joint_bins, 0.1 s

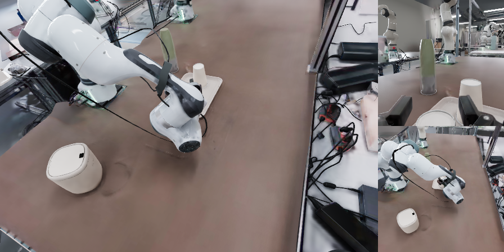R joints -43 56 29 -94 31 77 -141, 456 77 132, -50 87 -4, 87 50 0, 63. Camera 841 -537 651, -36 56 -75, 90 41 -12

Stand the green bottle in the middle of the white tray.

128 128 128 128 128 128 128 255
